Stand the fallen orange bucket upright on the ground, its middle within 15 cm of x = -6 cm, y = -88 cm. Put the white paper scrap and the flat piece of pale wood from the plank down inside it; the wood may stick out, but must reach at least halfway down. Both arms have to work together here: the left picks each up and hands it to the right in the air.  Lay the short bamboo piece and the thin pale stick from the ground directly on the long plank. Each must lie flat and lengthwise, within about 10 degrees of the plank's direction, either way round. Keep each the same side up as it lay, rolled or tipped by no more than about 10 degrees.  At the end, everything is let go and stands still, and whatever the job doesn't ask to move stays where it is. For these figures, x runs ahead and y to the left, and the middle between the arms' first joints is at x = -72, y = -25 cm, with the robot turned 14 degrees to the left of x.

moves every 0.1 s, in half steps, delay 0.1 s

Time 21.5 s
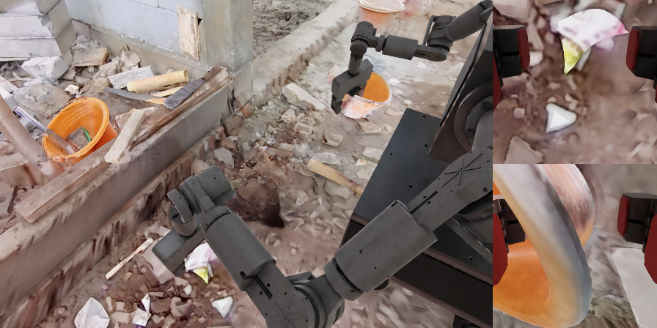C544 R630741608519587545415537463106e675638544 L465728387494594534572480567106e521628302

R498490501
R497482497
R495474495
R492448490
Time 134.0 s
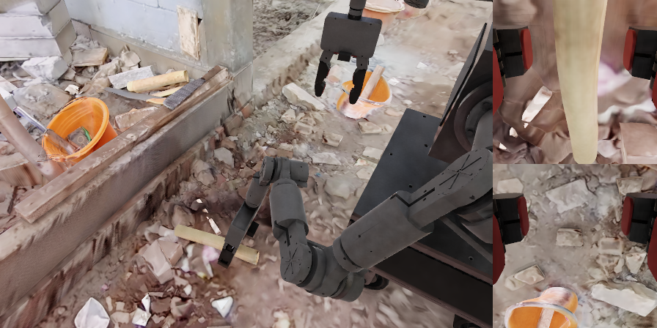C544 R588675525500600500407500536106e644594549 L493755409480597510454500411106e530641330

hold
L500500500500500500479
L500502500500500500479
L500502500500500500476e523520506
L500502500500500500481e529526507
L502506499500500500482
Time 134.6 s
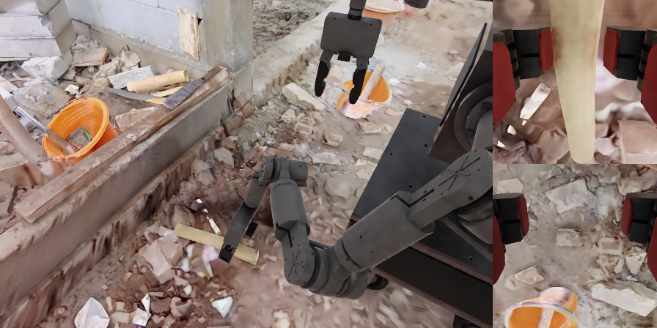C544 R588675525500600500407500536106e644594549 L493755409479597510454500411060e532643330

L502506500500500500482
L500504500500500500480
L500502500500500500482e517512506
L500500500500500500472e517512506
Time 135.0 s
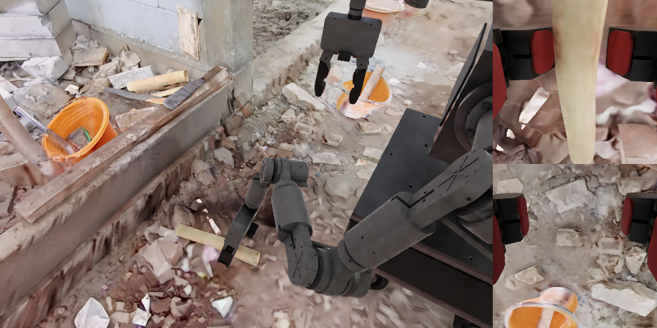C544 R588675525500600500407500536106e644594549 L493756409480597510454500411030e534645331

L500500500500500500478
L500500500500500500483
L500500500500500500485
L500500500500500500485
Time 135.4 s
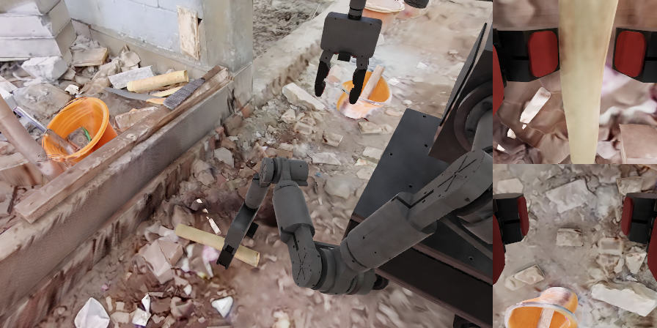C544 R588675525500600500407500536106e645595550 L493756409480597510455500411024e535646331

L500500500500500500485
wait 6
R494502490495500503500 L500486500
R490502483492500506500 L500472500
R478504464482500516500 L502444500
R468506447472498522500 L500422500
R459504432465498526500 L521412513508492485490
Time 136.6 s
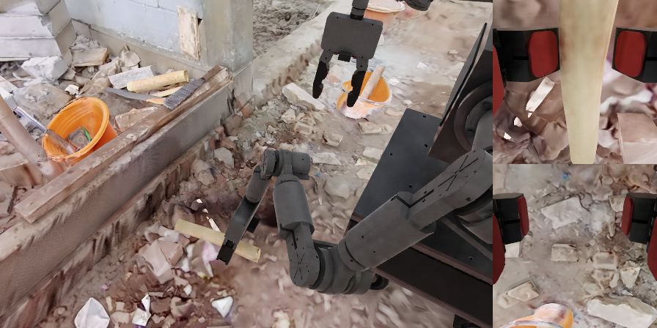C544 R583676518489599487407495536106e651600553 L493745409480597510454500411024e533644331

R453502423460498531500 L541410526517486471490
R455500421457500533500 L559416539524482461490
R457496424457500533500 L572424544528480453490
R458492426457498533500 L575422549528480451490
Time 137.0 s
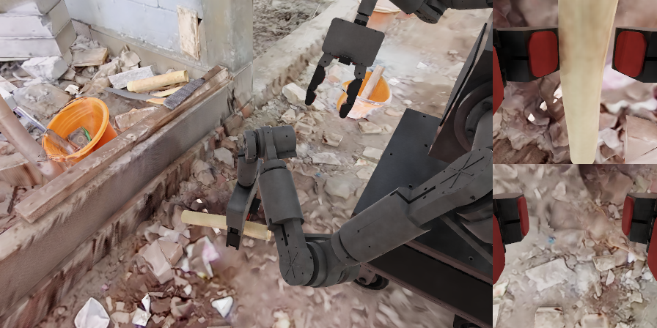C544 R573675501467584458409483539106e668613557 L505727417505597525470526408024e529640329

R460492427458498531500 L572418550528480451490
R460486429458500531500 L572412550529480449490
R462482429457500533500 L571408548527480449490
R465482434457500533500 L567404547525480448490
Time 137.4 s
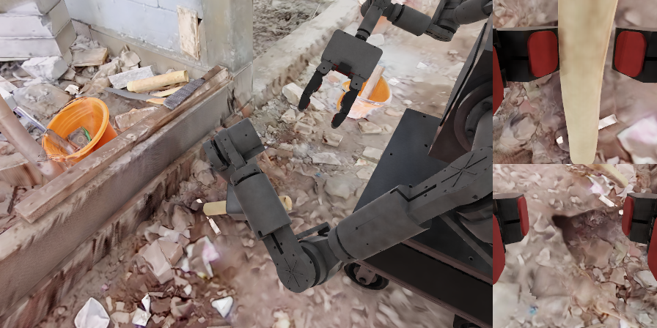C544 R564671486450556434414474544106e682629553 L520708427533582547499550414023e528639327

R466480436458500531500 L564402548525480446490
R473478442462500528500 L562400548525482446490e508506485
R477478451467500525500 L561396546525482446490e512512484
R483486467477500517500 L556394542523482446490
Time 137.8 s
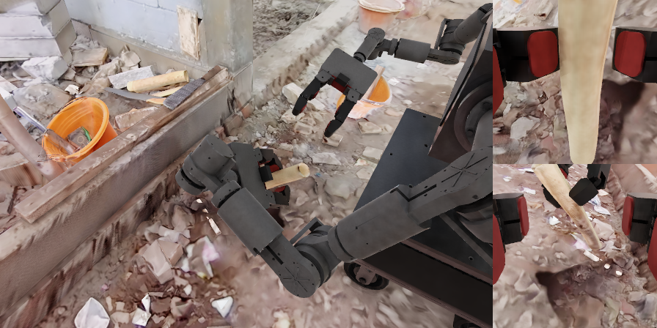C544 R557667474441524423420469552106e687643542 L533686437553554566533559426023e530641326

R491490479487500509500 L550394541523484446490
R496494491495498505500 L548392538523486446490
L545392536523486446490
L538402532520488451490
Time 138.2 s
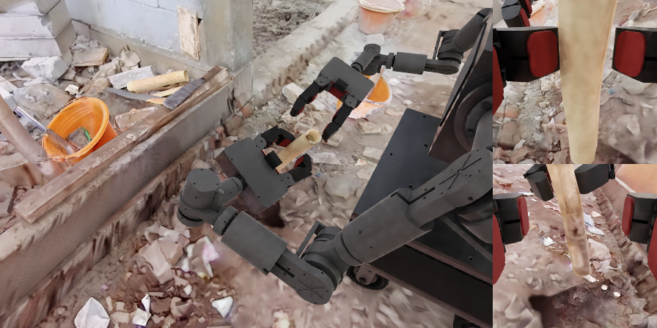C544 R556667472440517422421469553106e686647536 L543663445559518579563550441023e538647326

L533414526519490457490
L520440519513494470490
L512464511507498481490e519512498
L505482505504498493490
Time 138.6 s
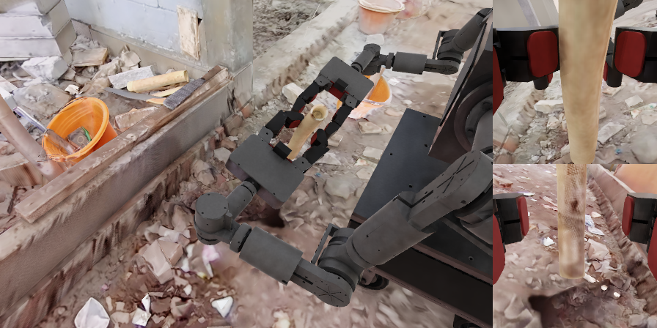C544 R556667472440517422421469553106e686647536 L548651449557498582576540449023e545652327

L502496500
hold
hold
hold
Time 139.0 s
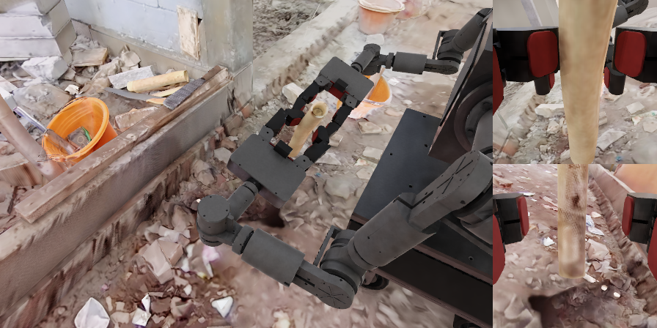C544 R556667472440517422421469553106e686647536 L548649449556496583577539449023e546652326

R494504490
R488508481
R475514457
R464520438498502500500
R460518437
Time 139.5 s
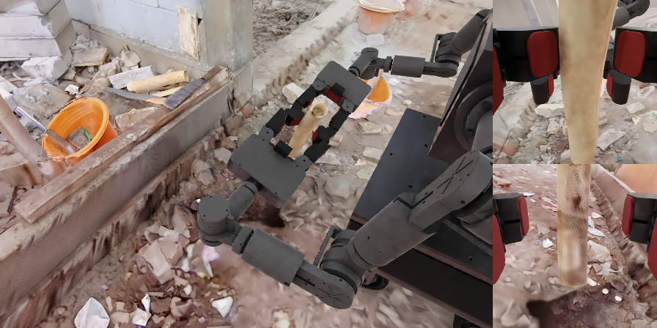C544 R551669464440517422422469554106e682649532 L548649449556496583577539450023e546652326

R458516443
R471510458
R480504473
R491502487
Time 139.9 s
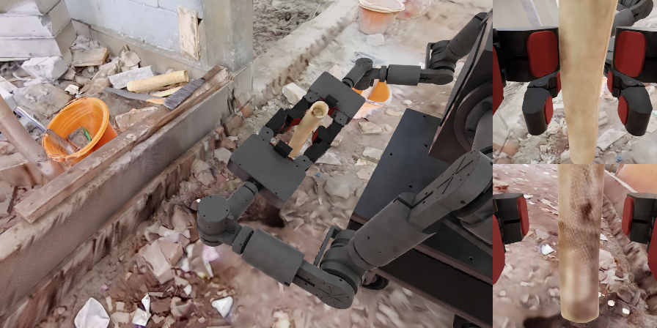C544 R545672454440517422421470554106e678652527 L548649449556496583577539450023e546652326

hold
hold
hold
R500500500500500500460
R500500500500500500460
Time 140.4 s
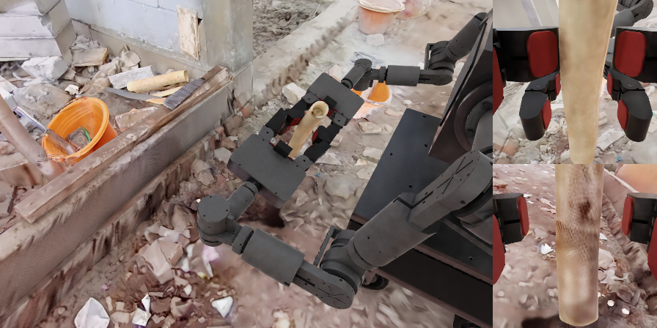C544 R544672454439517422422470554066e677652526 L548649449556496583577539449022e546652326

R500500500500500500460
R500500500500500500460
R500500500500500500466
hold
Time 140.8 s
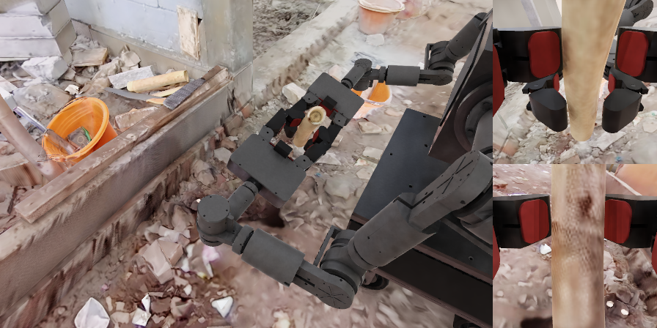C544 R544672454440516422422469554007e677652526 L548649449556496583577539449022e546652326

hold
hold
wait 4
L500500500500500500540
L500500500500500500540
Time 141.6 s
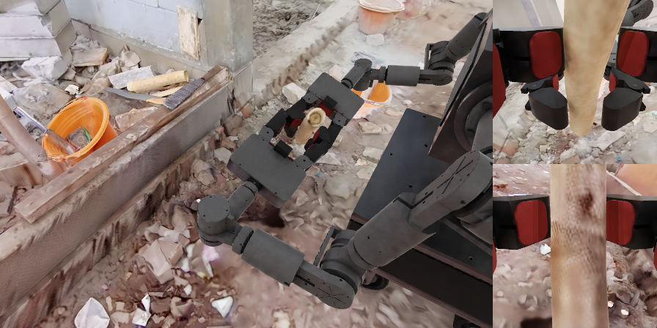C544 R544672454440516422422469554007e677652526 L548649449556496583577539449023e546652326

L500500500500500500540
L500500500499500498540
L500500500499500498540
L500500500500500500516
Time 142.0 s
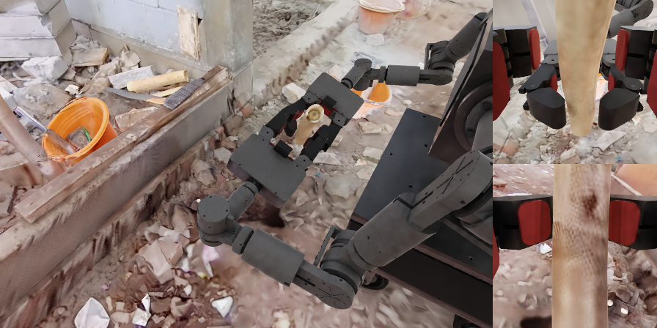C544 R544672454439517422422469554004e677652526 L548649449556496583577539450104e546652326

hold
hold
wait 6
L478502472498500501500
L454502444494498501500
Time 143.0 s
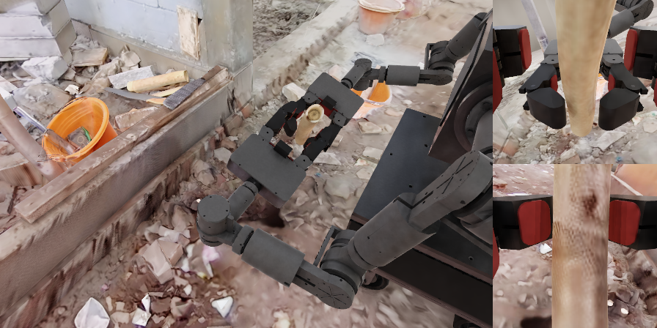C544 R544672454439517422422469554004e676651527 L546649447556496583577539450106e545652324

R478520505508500492497 L451502449487496501500
R456538510514502485497 L457500465483494504500
R446548518522504478497 L460498478478492505500
R443550523526506476497 L459496484474490504500
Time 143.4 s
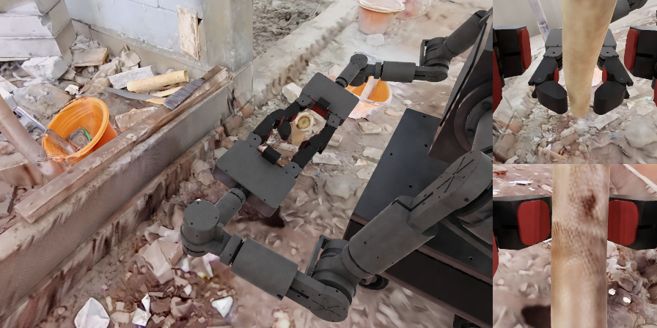C544 R537679456441531425419473553004e669647529 L537649439553508585579534448106e540648318

R449546533529506472497 L459498492472490506500
R456544539532506471497 L459500498469490507500
R473532545532506471497 L460500505467488509500
R485518552532506469497 L463502510468488507500
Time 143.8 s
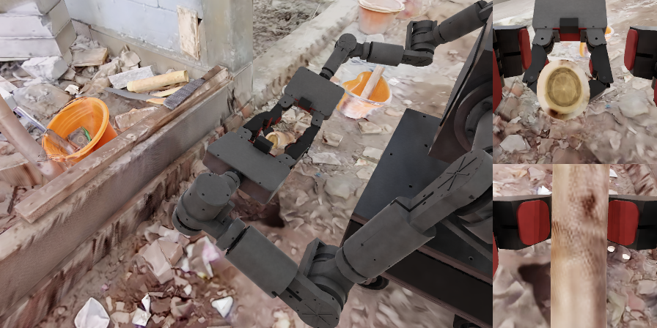C544 R528688464448558438417480552004e653634534 L528649438545529584581525448106e533643315

R506510551532504471497 L468508513471490508500
R517502549529504474497 L469512517472490506500
R522496544524504479497 L476516521476492505500
R526494539519502482497 L480516522482492506500
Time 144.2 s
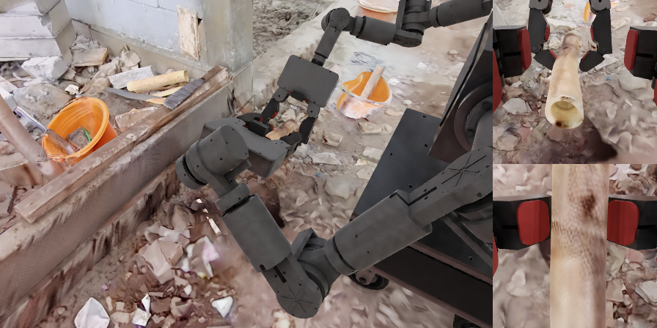C544 R531690474460579454415487551004e641620535 L522651442538548579584518449106e526636317

R520494527513502487497 L490518522487494503500e483482512
R514494518508502492497 L499518522491498502500e489488512
R506496508 L499510512
hold
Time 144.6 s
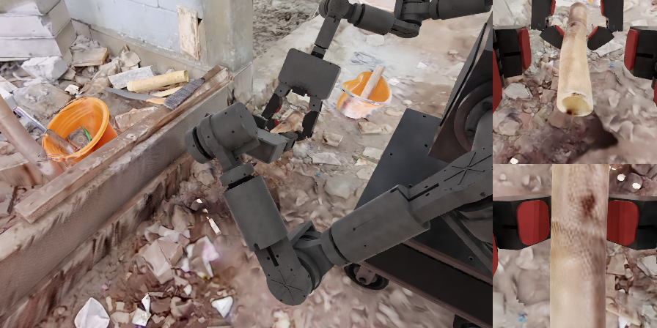C544 R535689478466585459415490551004e637613535 L522655446535554576585516449106e523633320

hold
hold
L501512504
L500524508
L501550521500496500500
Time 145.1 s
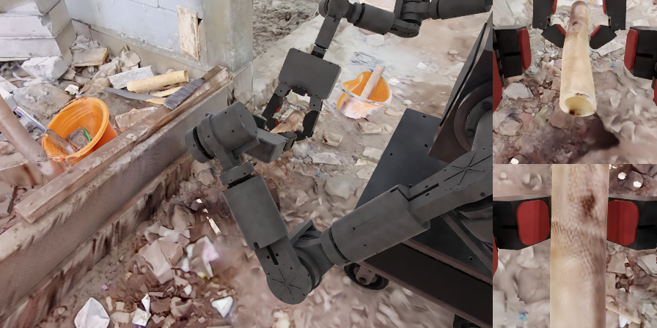C544 R535689478466585459415490551004e637613535 L522657446535554576585516450106e524634321

L501572529
L509570539
L517556549
L515534539
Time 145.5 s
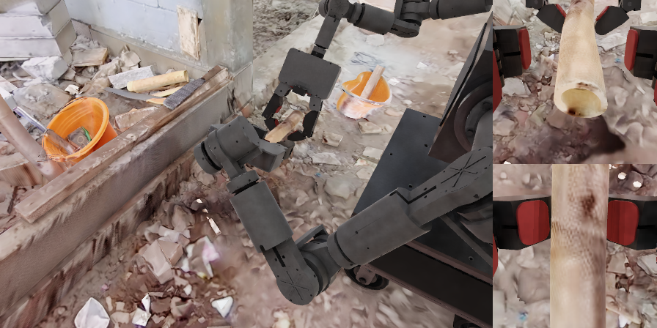C544 R535689478466585459415490551004e637613535 L523671455534554577586516451106e528639323

L512520526
L505510514
L501502504
hold
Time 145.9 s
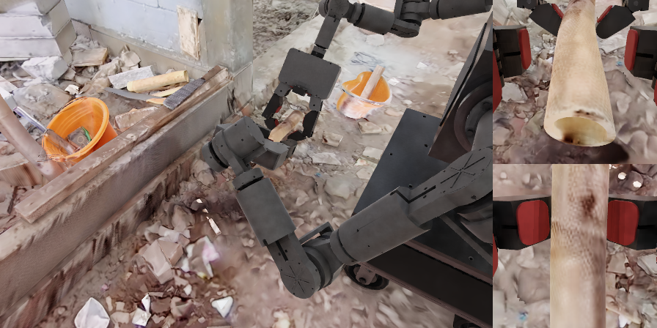C544 R535689478466585459415490551004e637613535 L525673458534554577586515451106e530641326

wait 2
L500500500502498500460
L500500500502498500460
L500502500500500500460
L500500500498500500460
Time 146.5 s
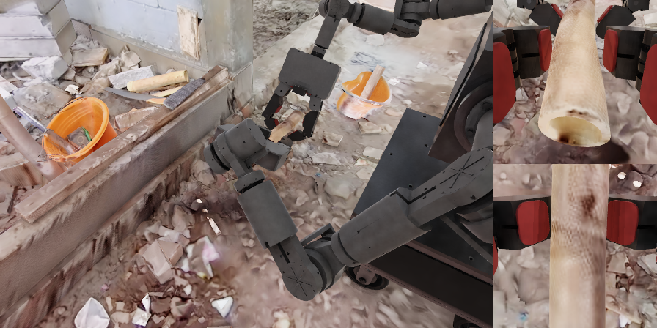C544 R534688477465584459415490551005e637613535 L525673458533554578586516452049e530641325

L500500500500500500460
L500500500500500500479
R501502504 L500500500500500500481
L498500500500500500481
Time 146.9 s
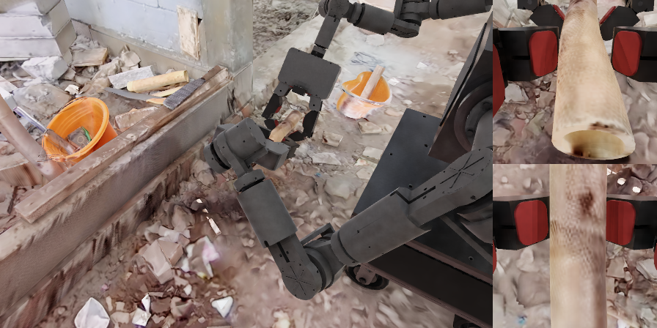C544 R534687476465584458414489551004e637613535 L525673459533553578586516452028e530641326

L499500498500500500481
L500500500
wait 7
R501502502500500500540
R501502502500500500540
R501502504500502500540
R500500500500500500540 L500500500500500500483
R500500502500500500540 L500500500500500500484
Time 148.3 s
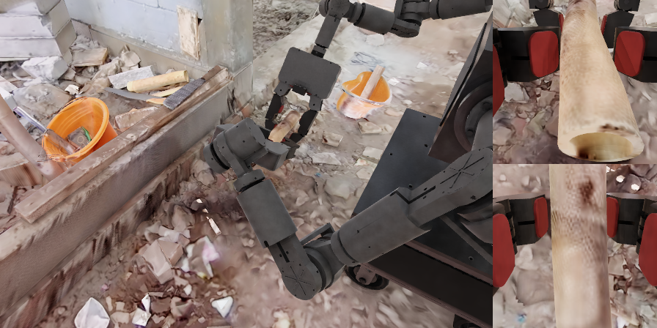C544 R534688477465584459415490551081e637613535 L525673459533554578586516452023e530641326

R500500500500500500528 L500500500500500500485
R500500500500500500510 L500500500500500500487
L500500500500500500488
L500500500500500500490
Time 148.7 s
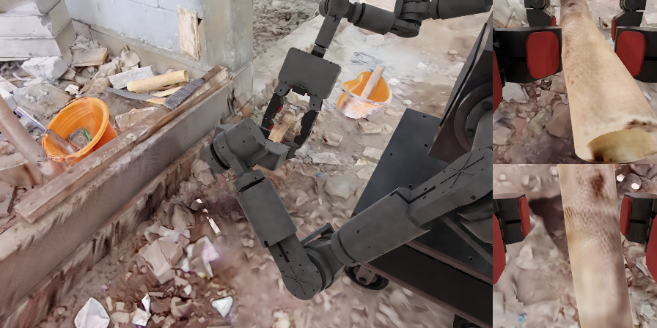C544 R534688477465584459415489551106e637613535 L525673459533554578586516452019e530641326

L500500500500500500490
L500500500500500500490
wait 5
R503490505
R506480510
R515458524
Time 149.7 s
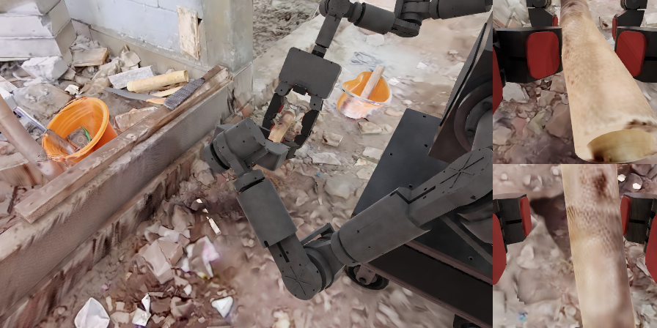C544 R536687478466585459414490551106e638612537 L525673459533554578586516452019e530641326

R520436536
R540432555505500495500
R560436568508500492500
R576462576509500490500 L487496501500496498490
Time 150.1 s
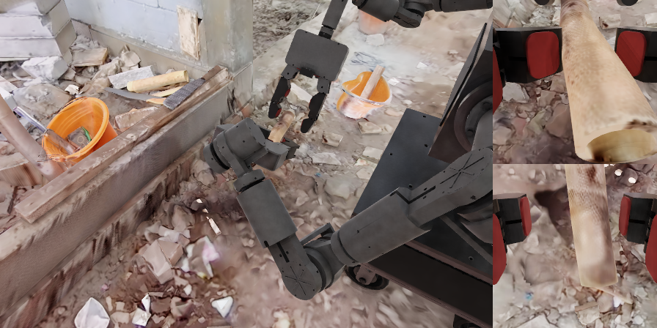C544 R544673489468587462414491550106e640605543 L525673459533554578586516452019e530641325

R588486579512498486500 L473494502502492499490
R590490577514498485500 L442486502504484499490
R593490576514500485500 L415478504505476497490
R593488574512500486500 L391468507507468496490
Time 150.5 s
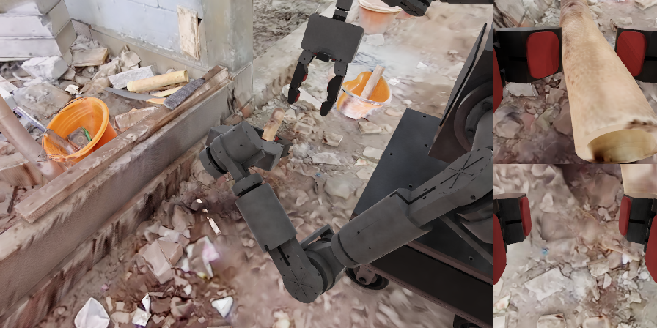C544 R563670505478593470413495549106e646599550 L513671459525551582591516463019e531642324

R593486574512500486500 L379464508509466496490
R582488563512500486500 L375464505511466498490
R569488554509498490500 L376462503511466497490
R547490536506498493500 L376464503511464497490
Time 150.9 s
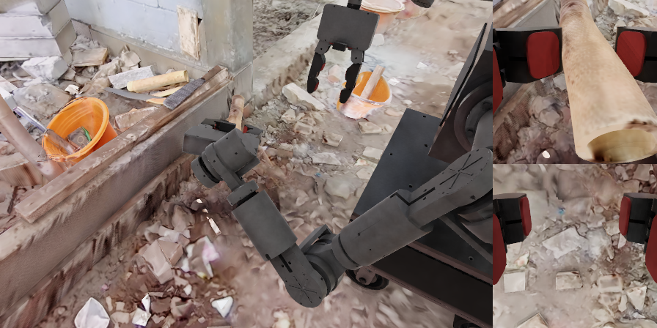C544 R580667519487596477412499548106e652594555 L486663460504545589598515489019e532642323

R528494521505500495500 L376466501509464496490
R512498509 L375476499507466496490e498498508
L371482498507466496490e495496511
L369490495505464495490
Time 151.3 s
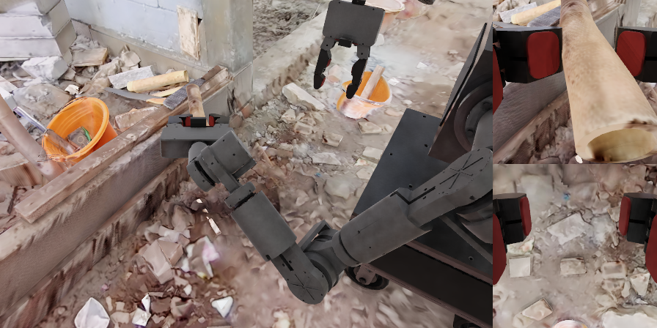C544 R584667522489597479412500548106e654593556 L459657460481539590598511516019e532643326

L372498494503464495490
L370504491501464494490
L371508489501464494490
L390522494501470494490
